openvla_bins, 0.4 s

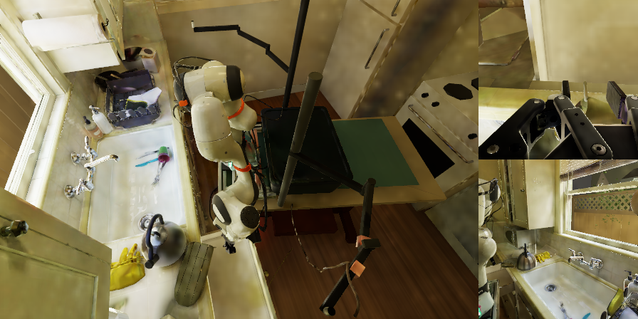R -64 355 988, -29 51 81, 21 86 -47, 43. Camera 1273, 0 -58 -81

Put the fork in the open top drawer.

64 76 161 159 143 104 126
